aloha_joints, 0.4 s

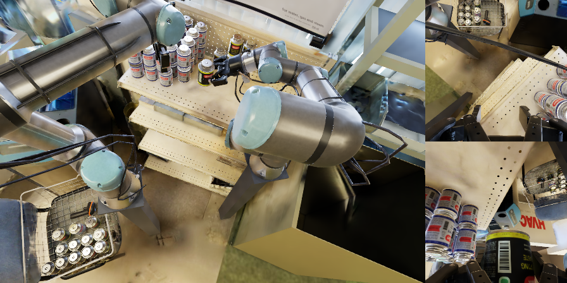R joints 63 -118 143 -99 -34 -109, 353 -87 212, 25 81 -53, -96 29 1, 66. L joints 37 -106 107 -90 -90 27, 329 85 310, 0 0 -100, 99 17 0, 60. Camera -298 107 876, 45 -20 -87, -22 -97 11
[0.644, -1.848, 1.859, -1.577, -1.572, 0.476, 0.69, 1.096, -2.055, 2.494, -1.730, -0.586, -1.899, 0.75]

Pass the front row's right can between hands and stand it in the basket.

[0.501, -1.763, 1.624, -1.428, -1.572, 0.563, 0.68, 1.364, -2.080, 2.376, -1.718, -0.567, -1.742, 0.48]
